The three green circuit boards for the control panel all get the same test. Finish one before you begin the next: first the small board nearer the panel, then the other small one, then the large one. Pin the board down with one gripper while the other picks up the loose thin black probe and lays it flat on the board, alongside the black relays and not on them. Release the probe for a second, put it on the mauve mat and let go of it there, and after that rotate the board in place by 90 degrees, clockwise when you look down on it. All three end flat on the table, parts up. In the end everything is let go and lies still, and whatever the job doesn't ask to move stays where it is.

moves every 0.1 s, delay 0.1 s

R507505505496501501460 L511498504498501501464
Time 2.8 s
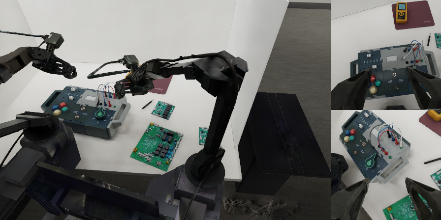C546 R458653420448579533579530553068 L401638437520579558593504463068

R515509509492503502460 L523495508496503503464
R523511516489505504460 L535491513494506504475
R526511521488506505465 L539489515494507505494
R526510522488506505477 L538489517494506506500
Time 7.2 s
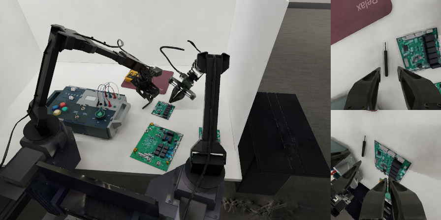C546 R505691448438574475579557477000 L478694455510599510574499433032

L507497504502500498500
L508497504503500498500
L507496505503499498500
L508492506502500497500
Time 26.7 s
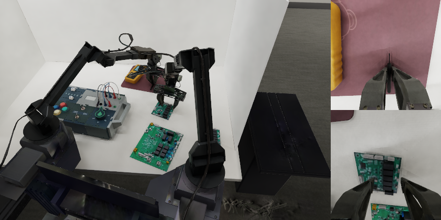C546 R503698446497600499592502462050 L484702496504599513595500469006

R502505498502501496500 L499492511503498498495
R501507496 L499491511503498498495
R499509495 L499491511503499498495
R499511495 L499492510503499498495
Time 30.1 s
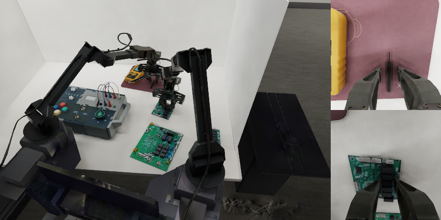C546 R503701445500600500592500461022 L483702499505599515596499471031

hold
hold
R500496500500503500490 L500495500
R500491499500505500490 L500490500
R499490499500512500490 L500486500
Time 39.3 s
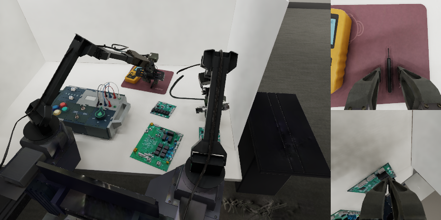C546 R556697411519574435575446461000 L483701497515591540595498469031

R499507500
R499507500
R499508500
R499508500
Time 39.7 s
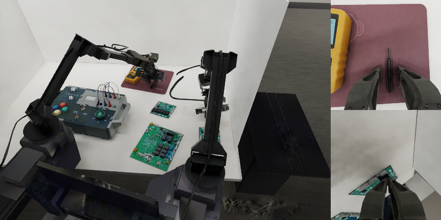C546 R556699411519574435575446461000 L483701497515591540595498469031

R499508500
R500500500500500500500
hold
hold
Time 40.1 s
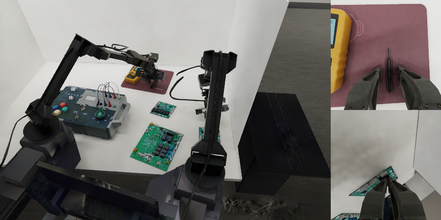C546 R556699411519573435575446461000 L483701497515591540595498469031

hold
R500502500 L500501500
R500504500 L500503500
R500504500 L500502500500500500469
R500504500 L500502500500500500469
R500504500 L497502501500499500481
R500504500 L496503502500499500494
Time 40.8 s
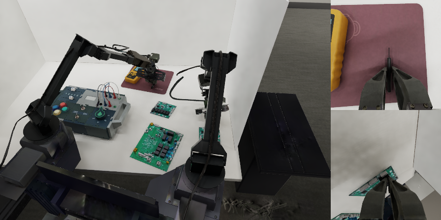C546 R556699411519573435575446461000 L485701497515590540595498468007

R500504500 L496502502500499500494
R500504500 L496502502499499501494
R500504500 L496502502
R500504500 L496502502
R500504500 L496502502
R500504500 L496502502
R500504500 L496502502
R500504500 L496502502
R500504500 L496502502
R500504500 L496502502
R500504500 L496495502
R500504500 L496488502
R500504500 L499477485500498499494
R500504500 L504466468500496497494
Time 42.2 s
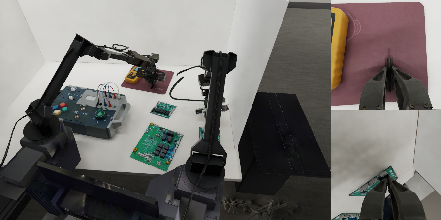C546 R556699411519573435575446461000 L483701495513591538595499470007

R500504500 L512465461501497495494
R500504500 L520467460502499495494
R500504500 L520474461502499495494
R500504500 L514478476502499496494
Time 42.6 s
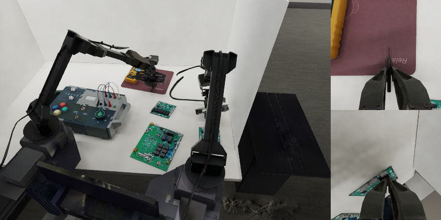C546 R556699411519573435575446461000 L485696480514592537597496474007

R500504500 L514480477502499496494
R500504500 L516481473502498496494
R500504500 L519481467502497495494
R500504500 L519483474502500496494
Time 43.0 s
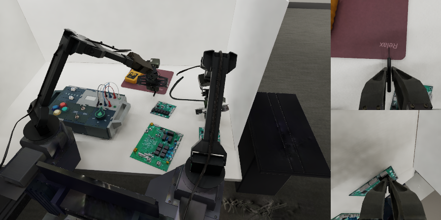C546 R556699411519573435575446461000 L489694469514592538597494478007

R500504500 L519484474502500496494
R500504500 L519484474502498496494
R500504500 L522483469502497495494
R500504500 L519484475502500496494
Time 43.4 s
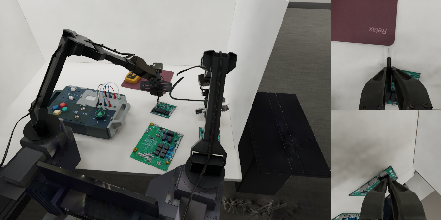C546 R556699411519573435575446461000 L494693459515591538598491481007

R500504500 L520485474501500496494
R500504500 L521485473501498496494
R500504500 L524486469501497496494
R500504500 L522486475501499496494
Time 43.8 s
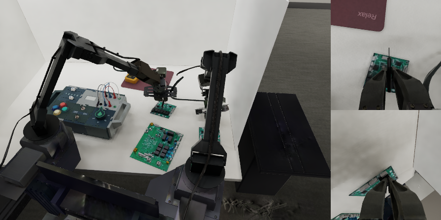C546 R556699411519573435575446461000 L500692447516591538598490483007

R500504500 L524486476501499496494
R500504500 L527485476501498495494
R500504500 L531487472501498495494
R500504500 L525491477501499496494
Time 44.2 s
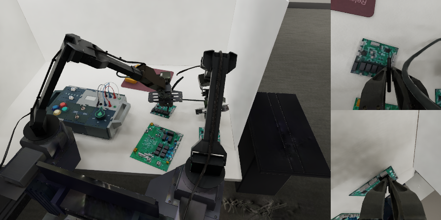C546 R556699411519573435575446461000 L506690439518591538598486486007

R500504500 L526493477
R500504500 L527495476
R500504500 L531495473
R500504500 L526494477
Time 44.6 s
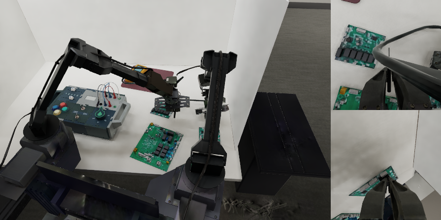C546 R556699411519573435575446461000 L513690430518590538598486487007

R500504500 L527494477
R500504500 L530495477
R500504500 L534496474
R500504500 L527495478
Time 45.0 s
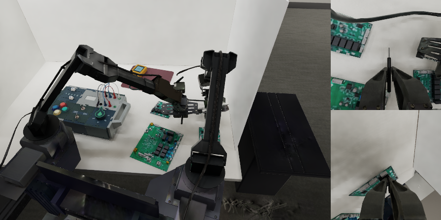C546 R556699411519573435575446461000 L521691422518590539598486487007

R500504500 L528495478
R500504500 L532496479
R500504500 L536498477
R500504500 L529496480
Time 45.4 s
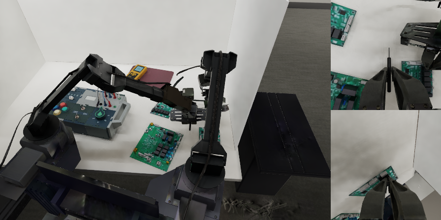C546 R556699411519573435575446461000 L530693414518590539598486487007

R500504500 L526498482
R500504500 L525500487
R500504500 L523501489
R500504500 L521500490
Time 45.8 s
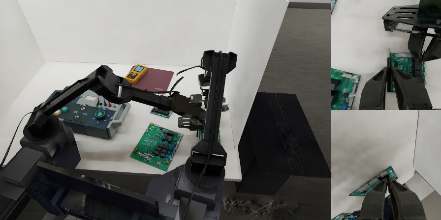C546 R556699411519573435575446461000 L537697408518590539598486487007

R500504500 L519497491
R500504500 L516496493
R500504500 L513494495
R500504500 L511495497
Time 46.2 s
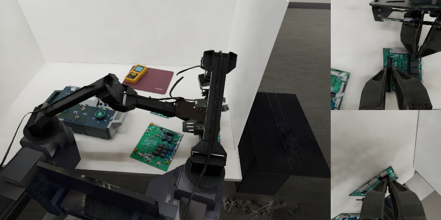C546 R556699411519573435575446461000 L540699406518590539598486487007

R500504500 L508496499
R500504500 L507497499
R500504500 L507498499
R500504500 L507495500
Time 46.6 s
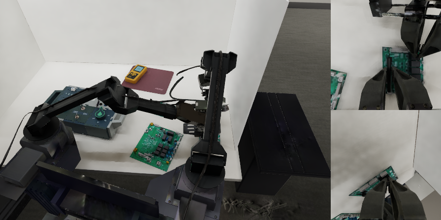C546 R556699411519573435575446461000 L540701406517591539598487487007

R500504500 L507494499
R500504500 L506494499
R500504500 L506494499
R500504500 L507494499
R500504500 L506494499
R500504500 L506495499
R500504500 L505495499
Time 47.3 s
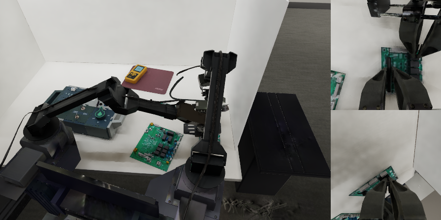C546 R556699411519573435575446461000 L541701406519590539598486487007

R500504500 L504495499
R500504500 L503495499
R500504500 L502496500
R500504500 L501497500
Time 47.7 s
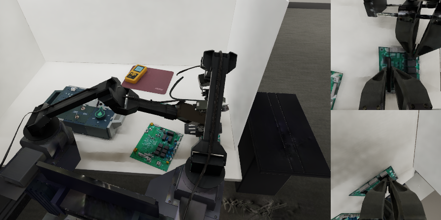C546 R556699411519573435575446461000 L542700405520590539598484486007

R500504500 L500498501
R500504500 L500498501
R500504500 L500498501
R500504500
R500504500
R500504500 L499500500
R500504500 L497501499501501500494
R500504500 L497503499
R500504500 L498504499
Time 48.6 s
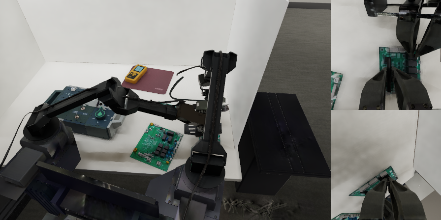C546 R556699411519573435575446461000 L541701406520590540598485485007

R500504500 L500500500
R500504500 L500500500
R500504500
R500504500
R500504500 L500500500500500500519
R500504500 L500499500500500500519
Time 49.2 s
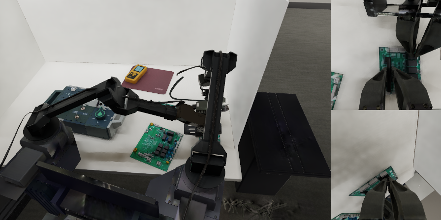C546 R556699411519573435575446461000 L542701405520589540598484485010

R500504500 L499499500500500500515
R500504500 L498499501
R500504500 L498502501
R500504500 L498503501
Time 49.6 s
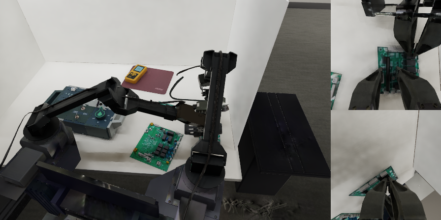C546 R556699411519573435575446461000 L542701405521589540597484484024

R500504500 L498502501
R500504500 L498502501
R500504500 L498502501
R500504500 L498502501
R500504500 L498502501
R500504500 L498502501
R500504500 L498502501
R500504500 L498502500
R500504500 L498502500
R500504500
R500504500 L498502500
R500504500
R500504500 L499502500
R500504500
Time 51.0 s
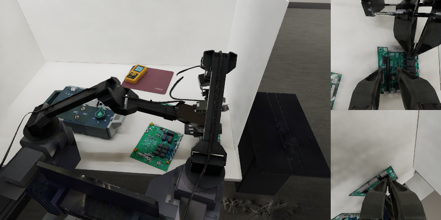C546 R556699411519573435575446461000 L542701405521589540597484484024

R500504500
R500504500 L499501500500499501476
R500504500 L499501500500499501476
R500504500 L501501499499500500488
R500504500 L503500499500500499494
